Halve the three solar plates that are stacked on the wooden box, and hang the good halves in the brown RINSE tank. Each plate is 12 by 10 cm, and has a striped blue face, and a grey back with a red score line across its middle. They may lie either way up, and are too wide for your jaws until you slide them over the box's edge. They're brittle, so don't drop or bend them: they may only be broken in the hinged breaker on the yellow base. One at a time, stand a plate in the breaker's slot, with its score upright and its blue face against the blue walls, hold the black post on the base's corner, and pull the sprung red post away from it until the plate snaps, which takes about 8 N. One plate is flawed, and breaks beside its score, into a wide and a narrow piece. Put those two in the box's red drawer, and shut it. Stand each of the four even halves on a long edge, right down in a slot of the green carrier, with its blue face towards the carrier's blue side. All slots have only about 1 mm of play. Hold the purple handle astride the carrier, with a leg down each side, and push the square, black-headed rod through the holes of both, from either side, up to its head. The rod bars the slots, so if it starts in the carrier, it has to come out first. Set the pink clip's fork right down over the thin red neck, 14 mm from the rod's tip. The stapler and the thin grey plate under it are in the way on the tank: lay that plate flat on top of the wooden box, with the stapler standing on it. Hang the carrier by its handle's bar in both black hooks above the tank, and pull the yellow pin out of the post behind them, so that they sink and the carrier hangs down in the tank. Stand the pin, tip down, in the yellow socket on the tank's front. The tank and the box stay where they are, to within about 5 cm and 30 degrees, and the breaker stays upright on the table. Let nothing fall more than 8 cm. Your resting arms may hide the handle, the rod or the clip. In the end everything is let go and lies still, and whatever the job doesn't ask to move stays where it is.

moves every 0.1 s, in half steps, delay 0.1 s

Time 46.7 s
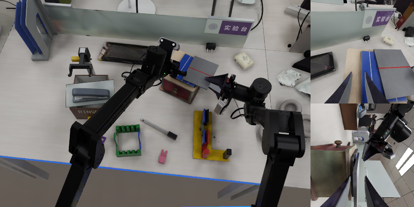C564 R543707375407503538498400502029 L517704395549557566585484450026

L491470509508496498500
L493470510508496498500
R500500500500500500485 L493468510508496498500
R500500500500500500485 L493468510508496498500
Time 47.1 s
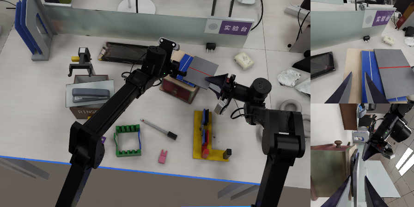C564 R543707375407503538498400502029 L517704395549557566585484450026

R500500500500500500492 L493470510508496498500
L491470509508496498500
L490470510508496498500
L490470510508496498500
R500500500500500500495 L493470510508496498500
R500500500500500500495 L493470510508496498500
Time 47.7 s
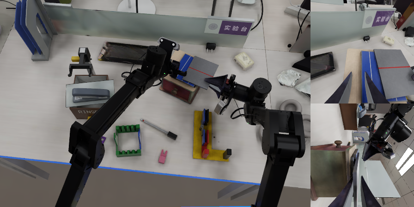C564 R543707375407503538498400502013 L517703395549557566585484450026

L493470510508496498500
L493470510508496498500
L493470510508496498500
L493474508507498499500
